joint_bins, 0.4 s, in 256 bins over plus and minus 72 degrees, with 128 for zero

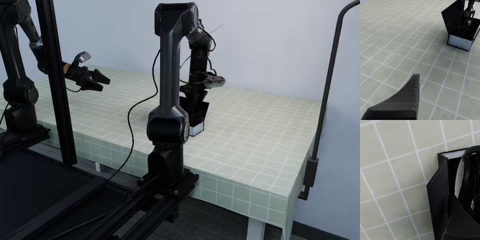R joints 13 101 -71 5 68 115, 301 -212 79, -13 2 -99, -96 24 13, 19. L joints 17 87 -20 91 -68 -29, 248 156 121, 41 -84 -35, -90 -44 1, 85. Camera -596 -685 462, 79 47 -39, 51 -86 0

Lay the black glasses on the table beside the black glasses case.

129 128 129 128 127 128 32 128 128 128 128 128 128 220
